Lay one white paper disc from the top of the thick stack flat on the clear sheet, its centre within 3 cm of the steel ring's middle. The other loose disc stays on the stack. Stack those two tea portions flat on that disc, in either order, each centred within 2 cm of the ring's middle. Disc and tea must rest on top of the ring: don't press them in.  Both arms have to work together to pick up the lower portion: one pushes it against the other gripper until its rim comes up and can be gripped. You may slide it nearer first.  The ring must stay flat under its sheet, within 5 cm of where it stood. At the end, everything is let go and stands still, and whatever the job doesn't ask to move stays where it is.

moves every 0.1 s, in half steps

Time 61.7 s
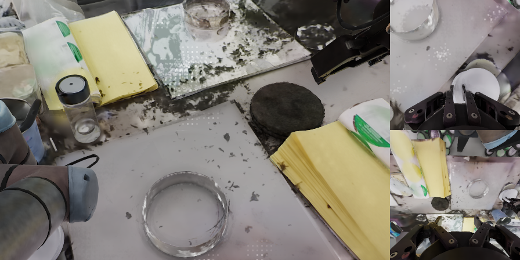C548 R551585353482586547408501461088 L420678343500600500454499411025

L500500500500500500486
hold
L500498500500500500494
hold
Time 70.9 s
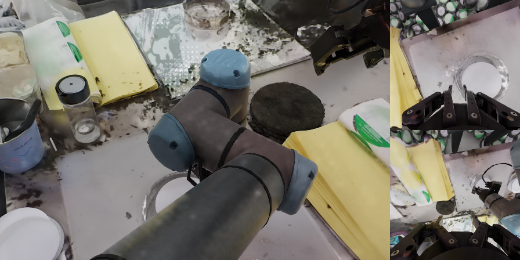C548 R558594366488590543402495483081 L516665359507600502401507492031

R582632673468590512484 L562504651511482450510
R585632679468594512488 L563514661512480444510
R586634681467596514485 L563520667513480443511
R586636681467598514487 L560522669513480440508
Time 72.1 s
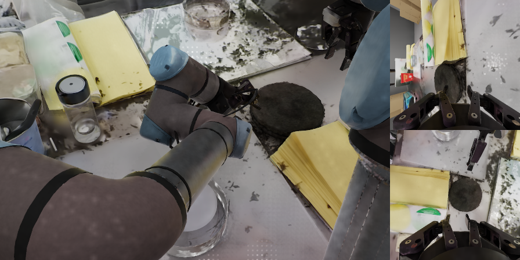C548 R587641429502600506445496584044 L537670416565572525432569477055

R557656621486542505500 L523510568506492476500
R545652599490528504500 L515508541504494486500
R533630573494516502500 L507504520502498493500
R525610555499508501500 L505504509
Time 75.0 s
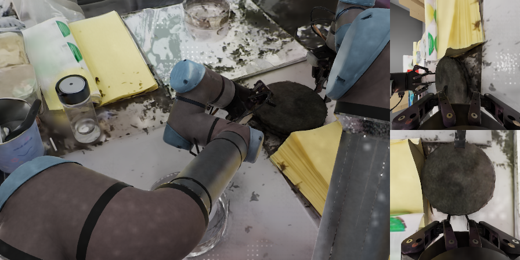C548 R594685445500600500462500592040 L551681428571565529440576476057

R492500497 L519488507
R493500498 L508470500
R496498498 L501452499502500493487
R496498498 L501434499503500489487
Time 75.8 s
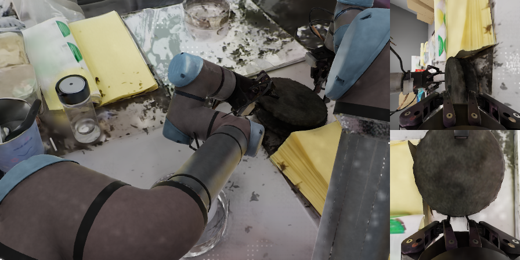C548 R593685445500600500462500592040 L553670428575558530446581478036

L512434505510500481476
L515442505508500482480
L512456505505500488473
L508470503503500492478
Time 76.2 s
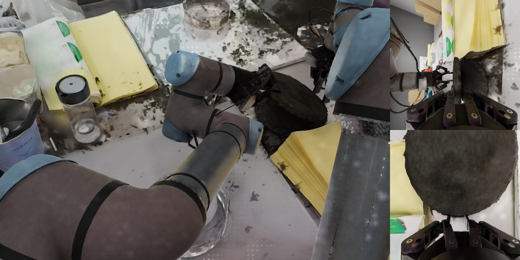C548 R593685445500600500462500592040 L554663429579552532452586481017

R515482505 L493460498502500496482
R529462512 L482442495501500499486
R537428515 L469414490501500499488
R544398517 L461388486501500499488
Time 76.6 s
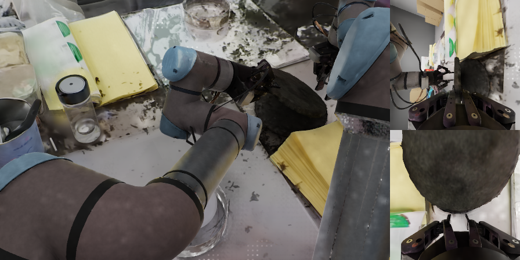C548 R595682446500600500462500592040 L553659429580551532453586481013

R540384515 L461392484501500499488
R536376513 L464400484
R529390512 L474426489
R524406508 L483450493
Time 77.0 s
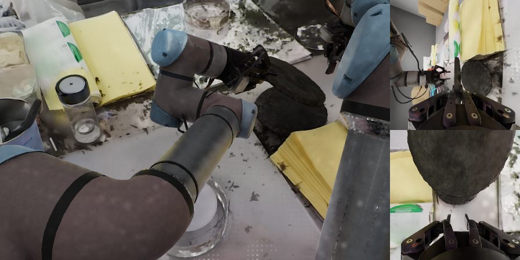C548 R599667448500600500462500592040 L549647427580550532453586481013

R515434505 L492470497
R511458503 L496482498
R507478502 L497488500
R504490502 L499490499
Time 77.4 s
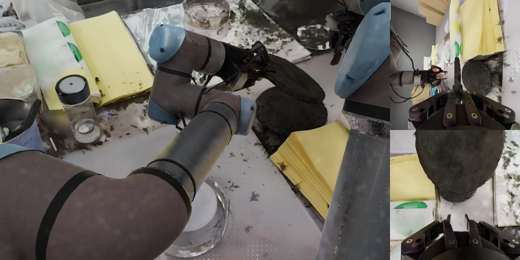C548 R601661448500600500462500592040 L548645426580550533453586481013

R503496500 L499492499
L500494500
hold
hold
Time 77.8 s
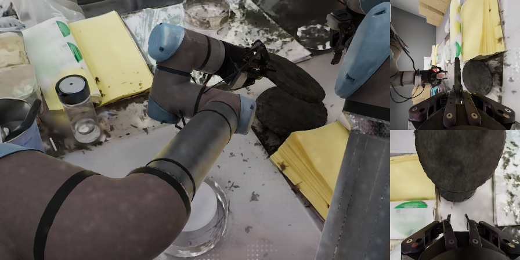C548 R601660448500600500462500592040 L548644426580550533453586481013

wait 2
L483500475500496500490
L466498453500492500490
L437498411500486500490
L414498379500480500490
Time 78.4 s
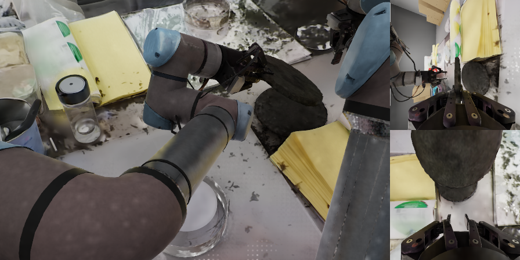C548 R601660448500600500462500592040 L544643421579550535454587480013

L397498354500476500490
L386498336500474500490
L380500329499472501490
L377500323499472501490
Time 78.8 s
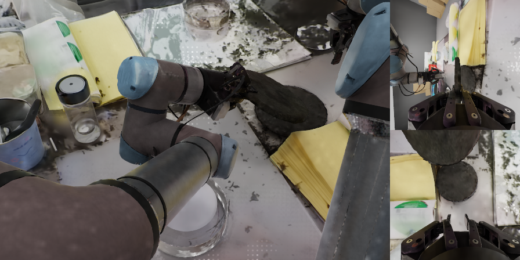C548 R601660448500600500462500592040 L531643403575550543456587476013

L376500321499470501490
L376498321500470500490
L376498321500470500490
L377498320500472500490
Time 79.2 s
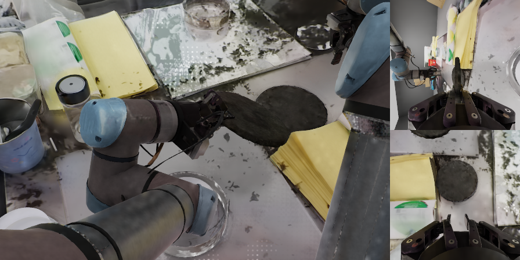C548 R601661448500600500462500592040 L518642385570550551459586471013

L377500323500472500490
L377500323500472500490
L386504336500474500490
L395508349500478500490
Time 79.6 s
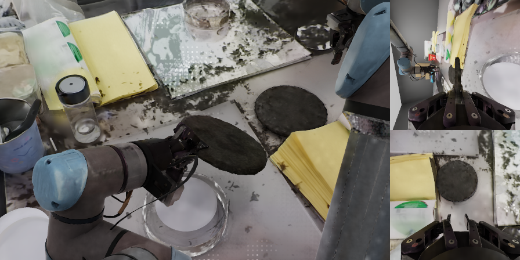C548 R601661448500600500462500592040 L502641361563550560463587466013

L408520373500482500490
L420532392499488499490
L429544411497492500490
L434554422
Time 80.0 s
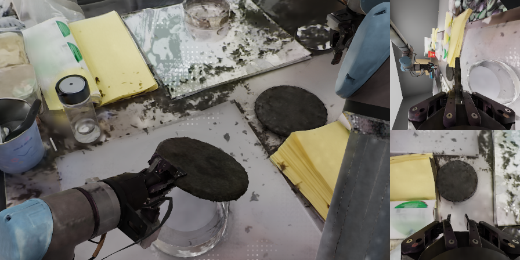C548 R601661448500600500462500592040 L492645348559550563465587464013

L449556443
L463556458
L473554470
L479548476
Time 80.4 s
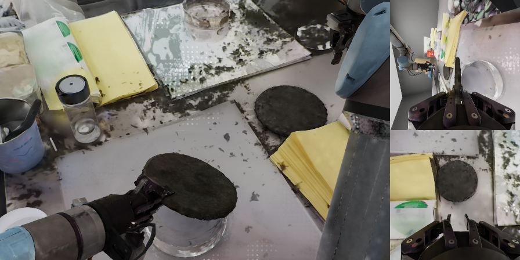C548 R601661448500600500462500592040 L487650342559550564466587463013

L486540481500500500514
L490534485500500500509
L491536487500500500521
L488540487499500501521
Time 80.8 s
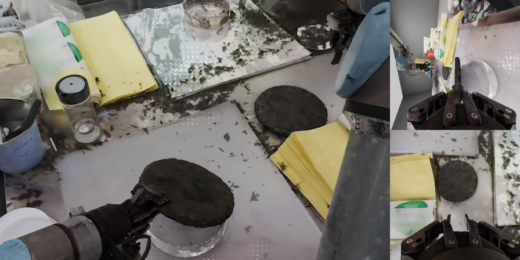C548 R601661448500600500462500592040 L485654340559549564466587464019

L487548485499500501527
L485556484499500501518
L485560484499500501516
L485562484499500501511
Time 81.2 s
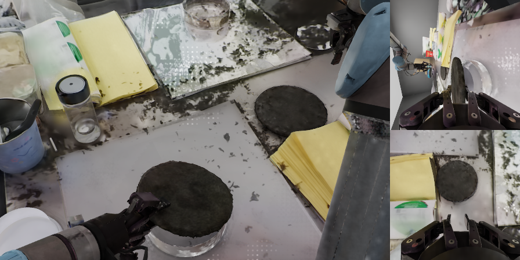C548 R601661448500600500462500592040 L484659339559550564466587464038

L488560487499500501506
L489558488
L483546481
L475532472
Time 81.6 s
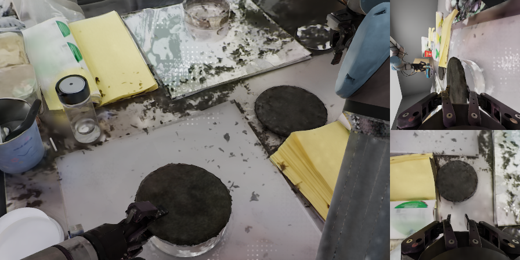C548 R601661448500600500462500592040 L482665337559550564466587464044

L464514460
L457498452
L456476451
L457456452
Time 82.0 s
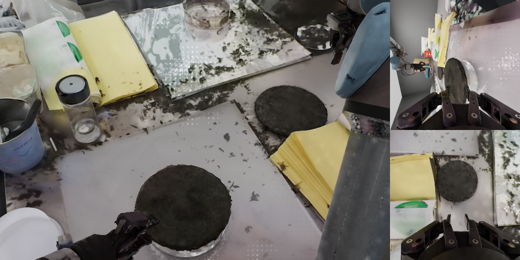C548 R601661448500600500462500592040 L478665333559550564466587464044

L464448460
L471446467
L482460476
L490474485
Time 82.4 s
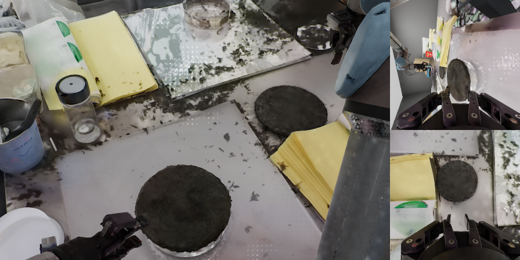C548 R601661448500600500462500592040 L474659329559550564466587464044

L495488491
L498496494
L497502497
L497504497
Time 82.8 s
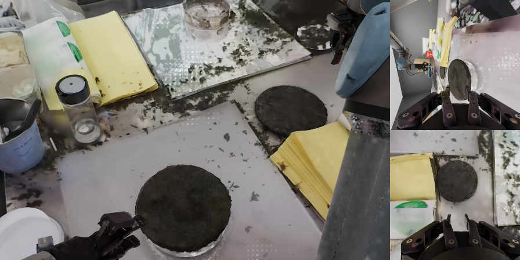C548 R601661448500600500462500592040 L474657328559550564465587464044

L497504497
L499504499
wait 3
R497512500 L520492525
R496524498 L538484552
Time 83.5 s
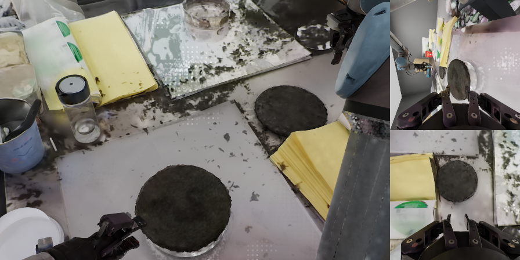C548 R601661448500600500462500592040 L474658328559550564465586463044

R493536498 L570476596499506501500
R492546497 L596472634497512503500
R490552495 L617478661495522507500
R490552495 L630486679494530508500
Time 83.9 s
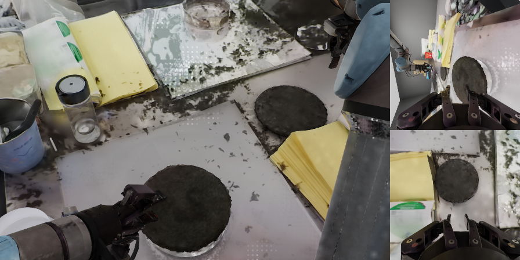C548 R600665448500600500461500592040 L484655343561552560463585464044

R492540497 L638494688492536512507
R495530497 L640500691492540512507
R496518498 L642502692491542514510
R499512499 L643504694491542514510
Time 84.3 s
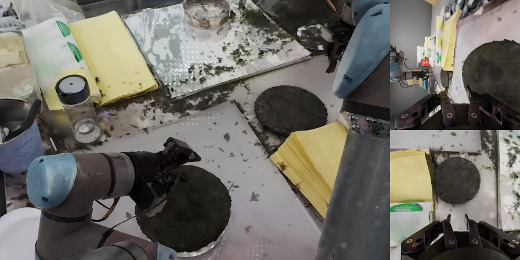C548 R599668448500600500461500592040 L500655366566557548453582468050

R499508499 L643508694491542514508
R499506499 L642512692491540514505
R500506497 L639524687492534509500
R499504499 L635536682494528508500
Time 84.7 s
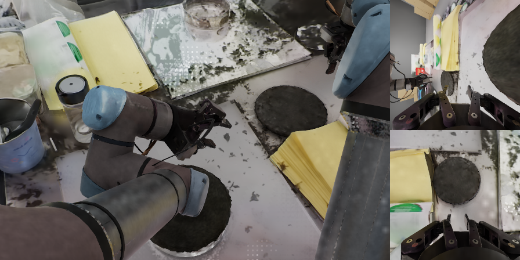C548 R599669448500600500462500592040 L517657389570563535443578473056

L630552676497518505500
L627566673497512503500
L617572658499506501500
L609572647
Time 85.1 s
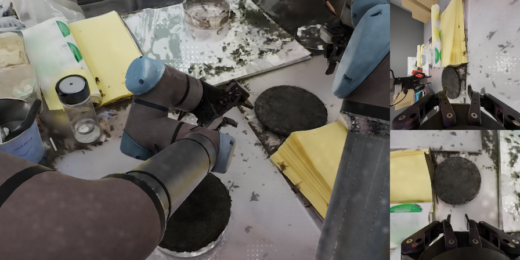C548 R599669448500600500462500592040 L532664410571564529441577476056

L591564620
L575554599
L551538567
L533524540
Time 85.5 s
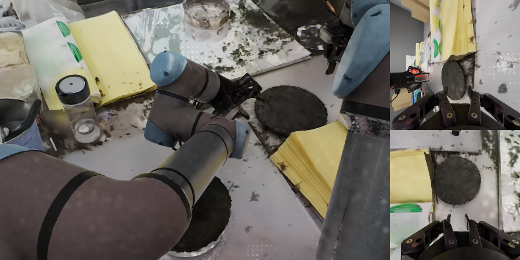C548 R599669448500600500462500592040 L541670422571564529441577476056

L520512522
L511506512
L507504505
L504502502
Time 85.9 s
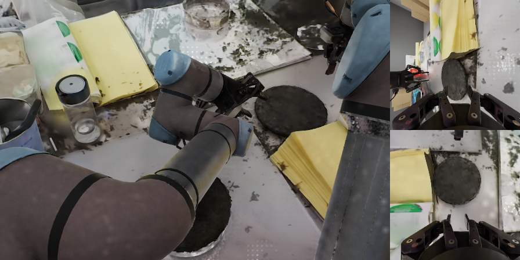C548 R599669448500600500462500592040 L543672425571564529440577476056

hold
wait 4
R500516500 L505510503
R500534500 L512520505
R499564499 L521534508
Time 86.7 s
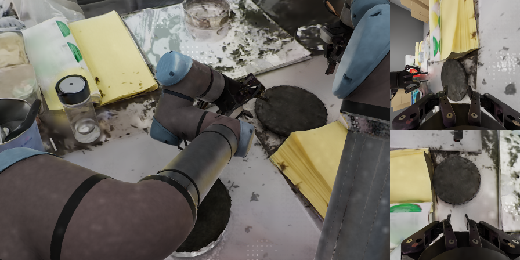C548 R599670448500600500462500592040 L544673425571564529440577476056

R497592497 L528544513
R496604496 L532548515
R493608495 L535550515
R493596495 L530544513
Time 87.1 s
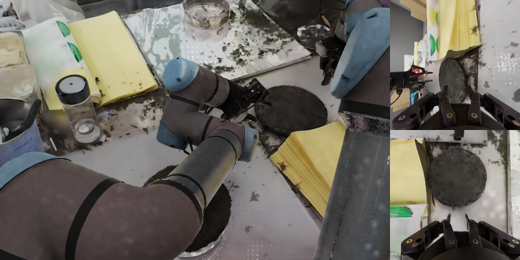C548 R599681448500600500462500592040 L548678426571564529440577476056

R493580495 L525540510
R492558494 L517534507
R488540492 L510528505
R481524490 L504520502
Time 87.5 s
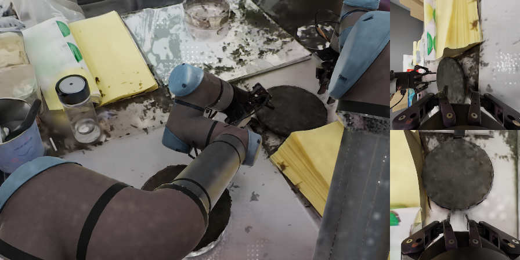C548 R598688448500600500462500592040 L550683427571564529440577476056

R472516487 L501512501
R468510485 L500510500
R465506485 L500510500
R465500485 L499510499
